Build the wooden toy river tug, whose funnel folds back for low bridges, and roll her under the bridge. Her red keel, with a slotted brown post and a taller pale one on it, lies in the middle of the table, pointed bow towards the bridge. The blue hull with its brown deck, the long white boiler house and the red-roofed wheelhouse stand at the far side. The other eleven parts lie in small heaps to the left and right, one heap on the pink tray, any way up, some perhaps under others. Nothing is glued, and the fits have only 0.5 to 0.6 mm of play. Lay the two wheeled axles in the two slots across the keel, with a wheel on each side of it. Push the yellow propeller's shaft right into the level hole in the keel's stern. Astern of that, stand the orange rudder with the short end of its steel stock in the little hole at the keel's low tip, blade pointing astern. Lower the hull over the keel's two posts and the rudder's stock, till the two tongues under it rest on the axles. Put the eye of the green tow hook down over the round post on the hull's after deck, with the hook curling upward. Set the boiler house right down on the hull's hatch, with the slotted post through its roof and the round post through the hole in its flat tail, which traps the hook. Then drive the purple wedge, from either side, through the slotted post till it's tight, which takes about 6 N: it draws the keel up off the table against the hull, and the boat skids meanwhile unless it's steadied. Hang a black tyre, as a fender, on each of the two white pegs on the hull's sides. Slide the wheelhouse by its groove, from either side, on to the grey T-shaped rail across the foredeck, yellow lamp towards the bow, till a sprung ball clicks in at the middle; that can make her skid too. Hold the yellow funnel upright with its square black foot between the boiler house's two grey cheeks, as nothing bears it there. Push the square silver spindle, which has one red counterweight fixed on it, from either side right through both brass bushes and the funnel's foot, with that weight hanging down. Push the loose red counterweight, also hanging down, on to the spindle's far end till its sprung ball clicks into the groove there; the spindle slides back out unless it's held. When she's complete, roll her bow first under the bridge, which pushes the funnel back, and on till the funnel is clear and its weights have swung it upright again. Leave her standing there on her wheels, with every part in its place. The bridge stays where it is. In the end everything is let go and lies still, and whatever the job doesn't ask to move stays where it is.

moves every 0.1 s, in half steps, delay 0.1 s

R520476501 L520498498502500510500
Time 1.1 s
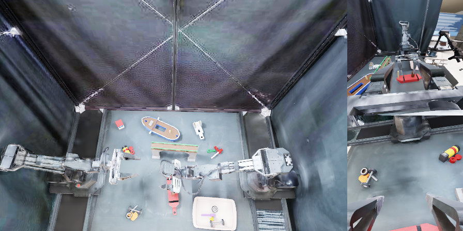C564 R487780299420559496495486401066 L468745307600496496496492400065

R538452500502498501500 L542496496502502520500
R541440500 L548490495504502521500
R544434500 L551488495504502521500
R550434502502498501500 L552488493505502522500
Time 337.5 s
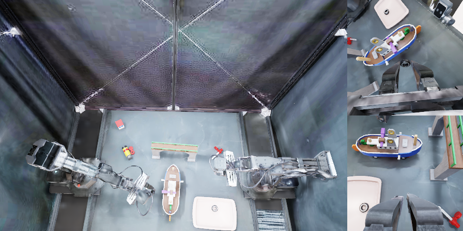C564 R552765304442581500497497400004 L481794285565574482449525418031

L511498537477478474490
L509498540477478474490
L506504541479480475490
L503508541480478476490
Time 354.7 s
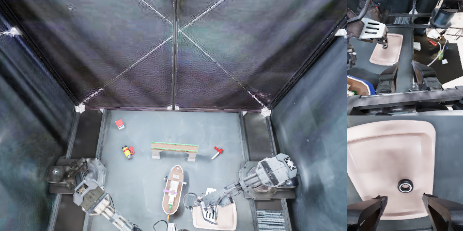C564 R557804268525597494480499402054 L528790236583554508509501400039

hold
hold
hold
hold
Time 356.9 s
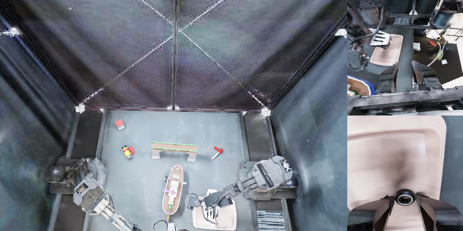C564 R559813267524597493480498402031 L528789235584554508509501400039

R500500500500500500470
R500480500
R500460500
R497444497
R491434495
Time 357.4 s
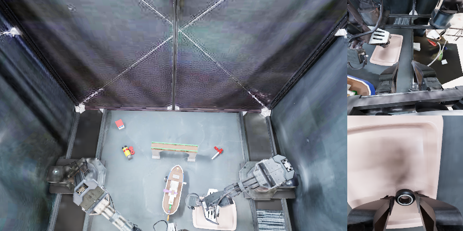C564 R560811268526596493480499402031 L528789235584554508509501400039

R488452496
R488472496
R490486497
R488488496
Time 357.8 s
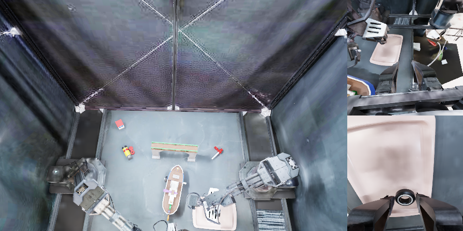C564 R560805268526596493480499402031 L528789235584554508509501400039

R490490497
R488490496
R493492497
R494494498
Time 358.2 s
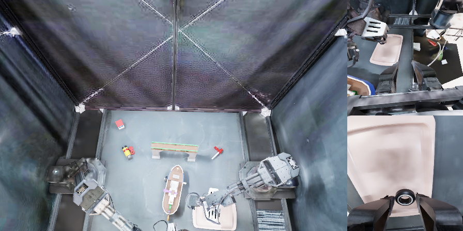C564 R559804268525597493480498402031 L528789235584554508509501400039

hold
hold
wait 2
R494500495494500513490
R490502490487500526490
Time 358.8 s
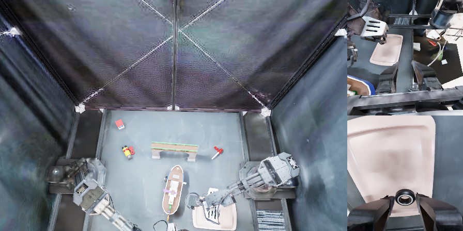C564 R558803267523597492479497402031 L528789235584554508509501400039

R489502486481500533490
R489502486480500538490
R486500489481502539490
R483498489481502539490
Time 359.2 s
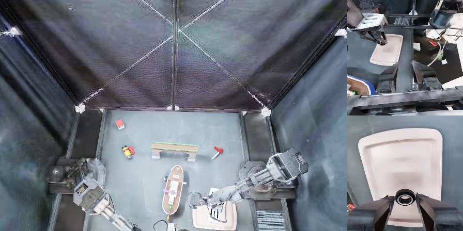C564 R555801264501598482481482403031 L528789235584554508509501400039

R479496491484502539490
R477494494486502540490
R474490497487504541490
R473488499487504541490
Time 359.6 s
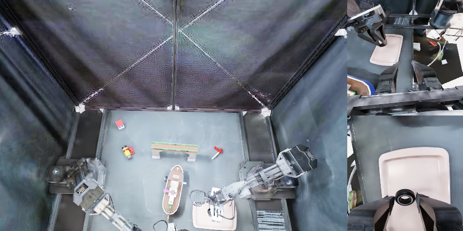C564 R549798262476593472486468406031 L528789235584554508509501400039

R471488505490506541490
R468488510492506542490
R473490514494508539490 L510484526499492502500
R476492517496508533490 L518472554501486506500
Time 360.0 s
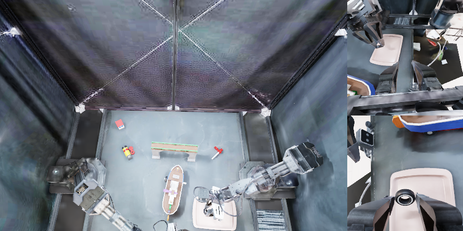C564 R543793263451580466493458410031 L527789236583555509510501400039

R482496516499508527490 L522464564501484506500
R484500520501508524490 L528456579498480506500
R486500524504508524490 L528456587499478507500
R485502529504510524490 L525456587498478509500
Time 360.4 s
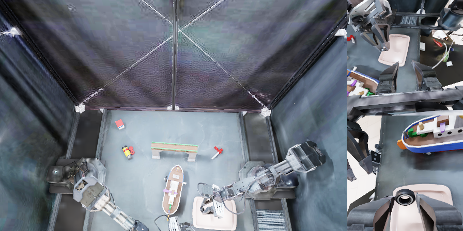C564 R539790265436570467496455411031 L529786243580558515516503401039

R491506521503508518490 L518466563498484506500
R491510527505508517490 L515470564498484509500
R489510532508510519490 L512472571497484513500
R487510538509512520490 L512470587496482517500
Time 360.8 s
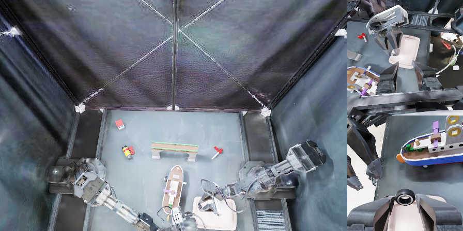C564 R536787268426560471498454411031 L531781255575563523525505403039

R492514529510510513490 L513472570496484512500
R494522536513512513490 L507478570494486513500
R493528543514514514490 L499482571492488519500
R491530549516516515490 L497482577492488522500
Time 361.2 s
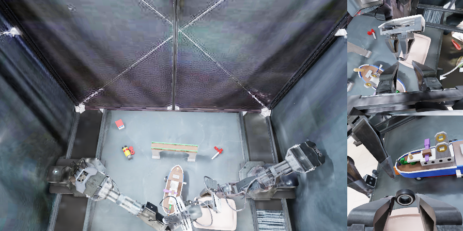C564 R533786273417551478498457410031 L531779267565570529533508406039

R492536558523518516490 L491486588489488527500
R492542568530520517490 L484490590486490533500
R496538553525514510490 L488492565488494524500
R497544554529514508490 L482496557484498526500
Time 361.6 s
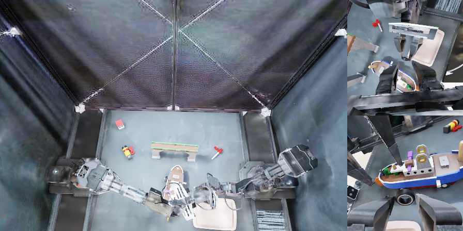C564 R530789283409541494492468406031 L528778282548583528535510407039

R496548559534516509490 L475500550480502528500
R503544551527514504490 L481498539484500520500
R503538544526512503490 L483498540485500519500
R501538540527510501490 L480500531485504519500
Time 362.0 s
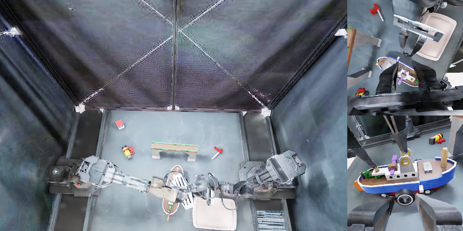C564 R527794290406535507485481403031 L523779289534592520532509406039

R500534538527510501490 L480498525485504516500
R499526527522506502490 L488496524487500510500
R496518520514504501490 L489496520488502508500
R493512515510502500490 L490498515490502510500
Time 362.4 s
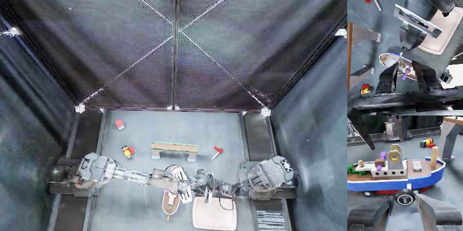C564 R527798295406531516481493402031 L519780293524596512529505404039

R493510515507502501490 L490498515491502508500
R492510517506502499490 L492500517489502507500
R493512518507504498490 L493500515491502505500
R493512518507504498490 L490500515491502505500
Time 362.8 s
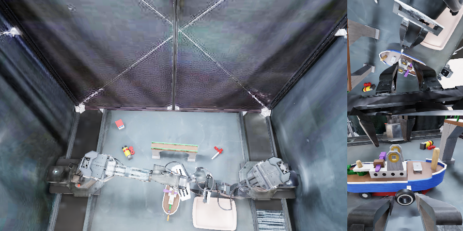C564 R525799295406530517481495402031 L517781294518598507526502403039

R497510516507502498490 L491502514492500507500
R501510514506502499490 L497502510495500503500
R504508514 L502500510
R504508511 L505500507
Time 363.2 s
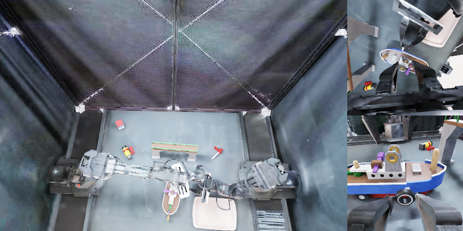C564 R523799296406529518481497402031 L515781295515599504525500403039

R505508509 L507500508
R505508509 L504500508
R504506508 L504500508
R504506508 L505500504
